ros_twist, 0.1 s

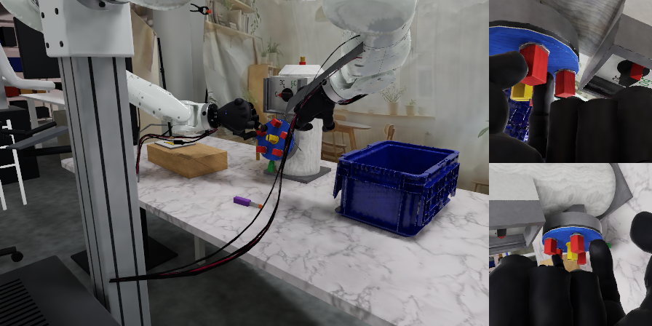R 481 -203 207, 57 4 -82, 5 -100 -1, 28, tips -17 -138 197, -5 -168 191, -30 -138 94, -13 -136 83, 2 -128 80. L 497 8 161, 69 -27 -67, 25 -78 57, 16, tips -28 155 182, -18 167 177, -29 139 86, -18 136 76, 1 130 70. Camera -291 -662 371, 70 65 -29, 68 -73 0

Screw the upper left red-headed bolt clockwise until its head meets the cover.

right_twist: {linear: {x: 0.000, y: 0.000, z: 0.000}, angular: {x: 0.00, y: 0.00, z: 0.00}}
right_gripper: {position: 0.030}
right_thumb: {thumb_x: 0.000, thumb_y: 0.000, thumb_z: 0.000}
right_index: {index_x: 0.000, index_y: 0.000, index_z: 0.000}
right_middle: {middle_x: 0.000, middle_y: 0.000, middle_z: 0.000}
right_ring: {ring_x: 0.000, ring_y: 0.000, ring_z: 0.000}
right_little: {little_x: 0.000, little_y: 0.000, little_z: 0.000}
left_twist: {linear: {x: 0.000, y: 0.000, z: 0.000}, angular: {x: -0.02, y: 0.02, z: 0.00}}
left_gripper: {position: 0.000}
left_thumb: {thumb_x: 0.000, thumb_y: 0.000, thumb_z: 0.000}
left_index: {index_x: 0.000, index_y: 0.000, index_z: 0.000}
left_middle: {middle_x: 0.000, middle_y: 0.000, middle_z: 0.000}
left_ring: {ring_x: 0.000, ring_y: 0.000, ring_z: 0.000}
left_little: {little_x: 0.000, little_y: 0.000, little_z: 0.000}
